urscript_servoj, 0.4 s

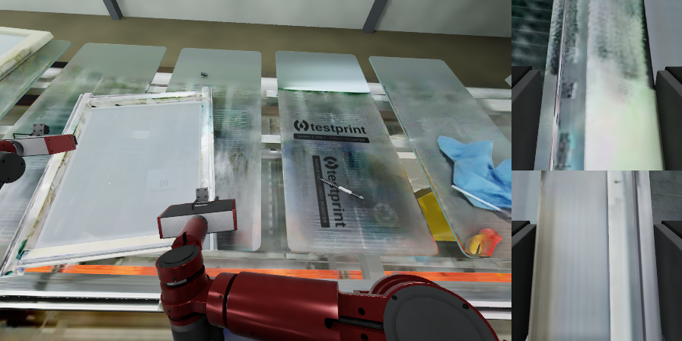R joints 160 -130 -34 36 55 -62 -85, 436 61 39, 62 4 -79, 7 -100 1, 38. L joints -115 -85 99 -71 1 50 -14, 658 513 41, 72 5 -69, 7 -100 0, 38. Camera 227 -34 548, 51 -6 -86, -6 -100 4
servoj([2.7937, -2.2705, -0.5910, 0.6351, 0.9621, -1.0906, -1.4905]) # right
rq_move(129) # right
servoj([-2.0073, -1.4757, 1.7295, -1.2381, 0.0234, 0.8738, -0.2459]) # left
rq_move(129) # left

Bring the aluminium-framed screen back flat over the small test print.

servoj([2.7568, -2.1447, -0.3409, 0.9500, 0.6872, -1.3583, -1.3835]) # right
rq_move(255) # right
servoj([-1.9821, -1.5072, 1.7626, -1.3716, 0.0387, 0.9742, -0.2402]) # left
rq_move(255) # left
